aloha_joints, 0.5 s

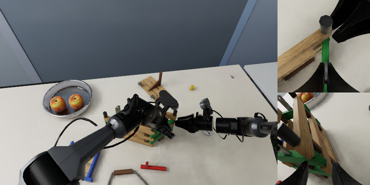R joints -13 111 -48 82 62 -108, 372 -194 105, 38 85 -37, 65 -53 -55, 30. L joints -42 123 -103 -10 45 16, 349 -123 147, 29 -47 -84, -86 -51 -2, 3. Camera 0 7 746, 65 -7 -76, -10 -99 0
[-0.741, 2.148, -1.804, -0.170, 0.778, 0.277, 0.03, -0.229, 1.939, -0.838, 1.429, 1.080, -1.892, 0.30]

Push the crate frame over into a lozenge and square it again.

[-0.801, 1.999, -1.559, -0.048, 0.689, 0.026, 0.00, -0.228, 1.939, -0.839, 1.433, 1.076, -1.893, 0.31]
